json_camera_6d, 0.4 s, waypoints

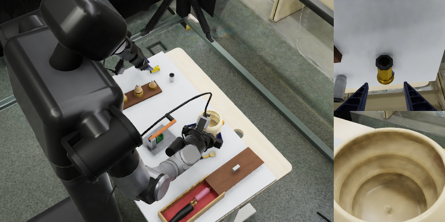R 168 73 1563, 40 -41 82, 90 36 -25, 100. L -79 -206 1740, 47 31 82, -40 -76 52, 45. Camera 1369, 0 -56 -83
{"right": {"position": [0.168, 0.073, 1.563], "rotation": [0.197, -0.838, -0.508, 0.897, 0.364, -0.252], "gripper": 0.100}, "left": {"position": [-0.079, -0.206, 1.740], "rotation": [-0.786, 0.572, 0.237, -0.397, -0.759, 0.515], "gripper": 0.045}}

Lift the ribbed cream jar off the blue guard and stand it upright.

{"right": {"position": [0.168, 0.074, 1.565], "rotation": [0.197, -0.838, -0.509, 0.896, 0.364, -0.253], "gripper": 0.058}, "left": {"position": [-0.079, -0.206, 1.740], "rotation": [-0.786, 0.571, 0.237, -0.396, -0.760, 0.516], "gripper": 0.045}}
